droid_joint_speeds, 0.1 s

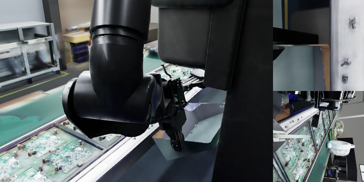R joints 56 -34 5 -88 -12 -51 42, 78 -196 101, 45 86 -24, 88 -47 -3, 7. L joints 13 28 -65 -108 102 24 80, -24 16 -7, -29 -5 -96, 2 -100 4, 3. Camera -260 585 450, 53 -75 -40, -81 -58 0

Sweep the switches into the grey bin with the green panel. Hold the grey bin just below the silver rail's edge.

[0.01, 0.03, 0.01, -0.02, 0.02, 0.01, 0.00, 1.00, 0.01, 0.05, 0.02, -0.02, 0.01, 0.01, -0.01, 1.00]
